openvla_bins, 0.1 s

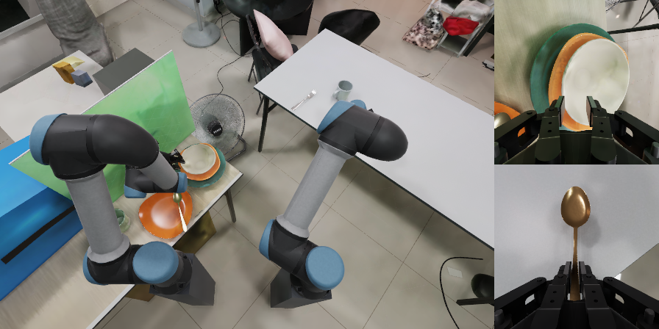R 569 -131 1397, 41 36 84, 21 86 -47, 9. L -305 -2 1256, 41 13 90, 67 -72 -20, 28. Camera 1229, 1 -49 -87

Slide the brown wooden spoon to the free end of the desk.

128 128 128 128 128 128 0 128 128 127 128 128 129 82
